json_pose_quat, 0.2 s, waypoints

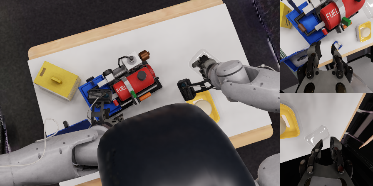R 391 -276 110, 46 10 -88, 86 21 47, 23. L 301 54 159, 40 -29 -87, -31 -94 17, 31. Camera 140 21 1270, 19 -6 -98, -29 -96 0
{"right": {"position": [0.391, -0.276, 0.110], "rotation": [0.155, 0.601, 0.762, 0.186], "gripper": 0.023}, "left": {"position": [0.301, 0.054, 0.159], "rotation": [0.121, 0.958, -0.132, 0.224], "gripper": 0.031}}

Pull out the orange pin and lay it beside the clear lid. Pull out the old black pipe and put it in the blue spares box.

{"right": {"position": [0.378, -0.237, 0.117], "rotation": [0.149, 0.600, 0.763, 0.190], "gripper": 0.022}, "left": {"position": [0.322, 0.061, 0.177], "rotation": [0.104, 0.971, -0.094, 0.196], "gripper": 0.030}}
